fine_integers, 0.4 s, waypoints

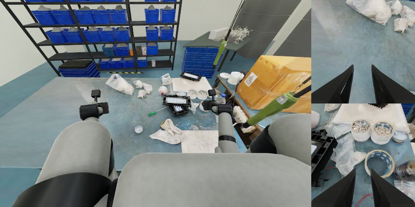R 603 -315 92, 77 7 -63, 9 -100 0, 31. L 500 399 162, 73 13 -67, 17 -99 0, 37. Base. Camera 64 61 647, 70 0 -72, 1 -100 0
60300,-31503,9223,-28005,-1302,-13382,3069,49981,39919,16153,-27980,-2393,-12391,3745,0,0,0

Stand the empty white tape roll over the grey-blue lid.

64427,-31943,5744,-27846,-1185,-13584,3063,49979,39921,16165,-27980,-2396,-12394,3768,-1,0,-1
